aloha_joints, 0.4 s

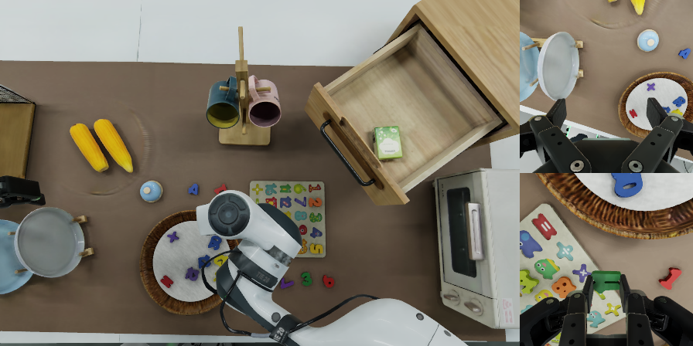R joints 6 28 39 -102 -19 122 -92, 481 32 67, -1 -1 -100, 56 83 -1, 32. L joints 1 -5 -2 -94 1 82 -19, 489 418 355, -10 1 -100, 35 -94 -4, 87. Camera 481 -15 859, 15 0 -99, 1 -100 0
[0.018, -0.094, -0.032, -1.642, 0.024, 1.434, -0.324, 0.99, 0.096, 0.486, 0.683, -1.788, -0.333, 2.127, -1.610, 0.37]

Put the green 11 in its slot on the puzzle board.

[0.018, -0.094, -0.032, -1.642, 0.024, 1.434, -0.324, 1.00, -0.134, 0.471, 0.735, -1.860, -0.364, 2.171, -2.285, 0.00]
